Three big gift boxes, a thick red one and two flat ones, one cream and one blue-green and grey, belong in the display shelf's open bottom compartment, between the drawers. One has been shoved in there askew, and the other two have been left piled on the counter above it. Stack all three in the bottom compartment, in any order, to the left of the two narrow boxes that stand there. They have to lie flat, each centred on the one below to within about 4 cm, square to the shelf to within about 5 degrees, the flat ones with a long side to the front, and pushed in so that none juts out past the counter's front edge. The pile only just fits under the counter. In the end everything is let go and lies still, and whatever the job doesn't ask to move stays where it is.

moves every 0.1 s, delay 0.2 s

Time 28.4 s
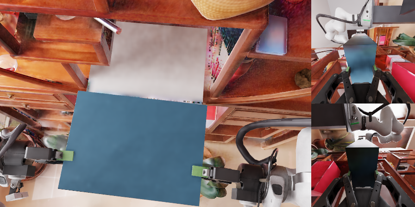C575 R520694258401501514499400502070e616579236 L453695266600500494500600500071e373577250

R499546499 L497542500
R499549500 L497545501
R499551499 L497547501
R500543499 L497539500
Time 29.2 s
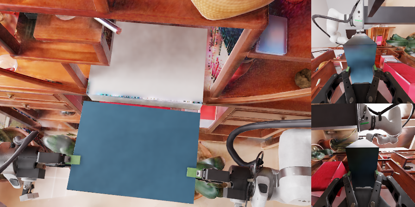C575 R519717259401501514499400502070e628604248 L452717267600500494500600500071e359599260

R499548495 L497544496
R499541494 L497537496
R498544498501500501490 L496540499
R498546502501502501490 L495542501501499498490
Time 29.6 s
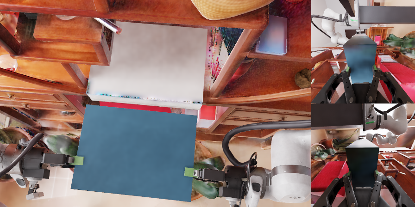C575 R518728260401501514499400502070e630617252 L452729267600500495500600500071e356611264

R497548508501504501490 L494545506501498498490
R496550512501507501490 L493547508501497498490
R496548519501508501490 L493544514501494498490
R495545525501510501490 L493541520501492498490
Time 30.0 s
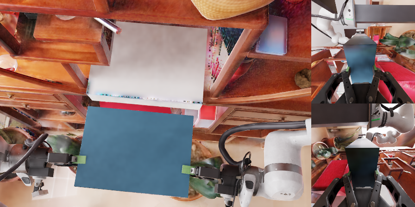C575 R518739264401501517500400501070e631629254 L451740270600500496500600500071e354623266

R496532519500508501490 L494528516501493498490e496531499
R496529523500509501490e496532501 L494525520501490498490
R495527527500509501490e494530502 L493523525500488498490
R496520521500508500490 L494517522500489498490
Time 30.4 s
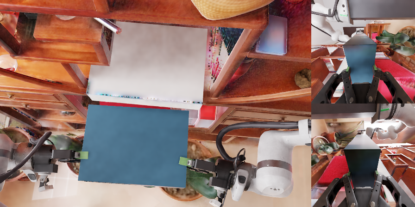C575 R517750271403500524500400501070e631641254 L450751274600500500500600501071e354633267

R495523523500508500490 L493519526501487498490
R494525526500508500490 L492521530501486498490
R495521519500507501490e489521507 L493516526501487498490
R496519523500509501490e489519506 L494514530501484498490
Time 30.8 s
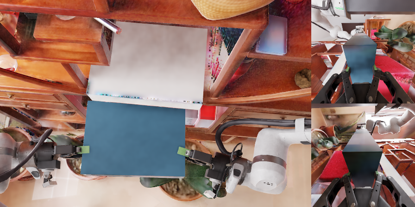C575 R517756281405500532500400501070e630647255 L449757280600500507500600500071e353639266

R498516525500511501490 L496512534501482498490
R500514529500512501490 L497509538501479498490
R501512528500513501490 L499507538501479498490
R501510521500511501490e493512503 L499504532501482498490e495515489
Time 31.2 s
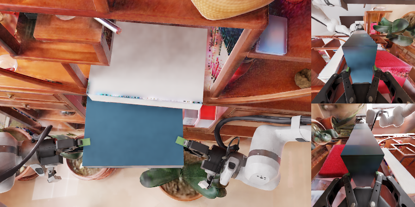C575 R516760291409500541500400501070e628652256 L449761288598500518499600500071e353644265

R500509516500510501490e492509505 L499503527501484498490e497512492
R500508511500508501490 L499502524501486498490
R499508507499506501490 L498501521501488498490
R499507504499505501490 L498501519501489499490
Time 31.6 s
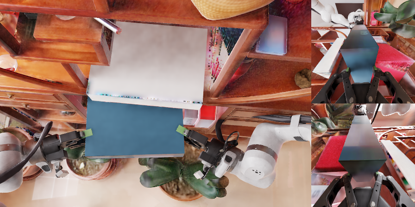C575 R518762300414500551500400500070e626654257 L449763297595500531500600501071e352648263

R499507502499505501490e490503508 L498500517501490499490
R498506499499504501490e488501510 L498499513501491499490
R497507497 L498501512501492499490e501505499
R497509494499501500490 L497502511501492498490e502506501
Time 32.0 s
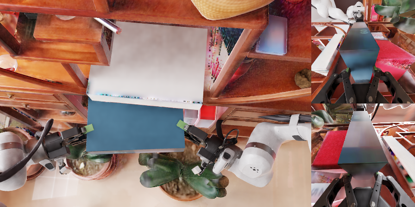C575 R518763304417500555501400500070e625655258 L450764300594500535500600501071e352649263

R498510494 L499504511501493498490
R499510493e486502511 L500504509501494498490
R499510490e487501510 L499503507500495498490
R498509488 L499502505500495498490
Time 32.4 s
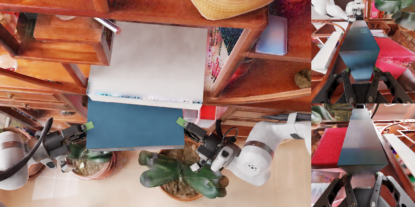C575 R518763306417499556501400499070e622655261 L450765302592500538499600502071e352650263

R498508487 L498502505499496498490
R498507486 L499501504499496498490
R498507486 L499501504499496498490
R498507486 L499501504499496498490
